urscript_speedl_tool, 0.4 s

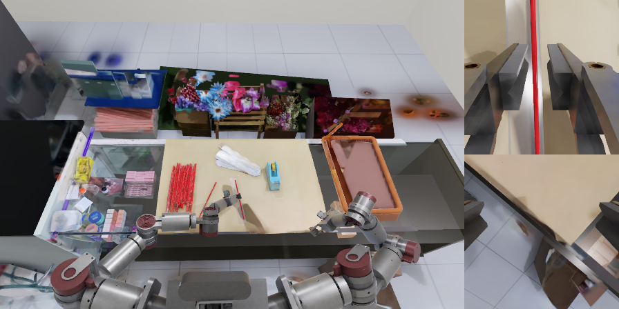R 430 1187 409, -3 96 29, 73 -18 66, 82. L 51 1278 580, 34 77 54, 87 -47 13, 16. Camera 1325, 2 83 55, 100 -2 0

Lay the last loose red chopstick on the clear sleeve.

speedl(in_tool([0.000, 0.000, 0.000, 0.00, 0.00, 0.00]), a=5) # right
rq_move(2) # right
speedl(in_tool([0.019, 0.000, -0.030, 0.00, 0.00, 0.00]), a=5) # left
rq_move(204) # left
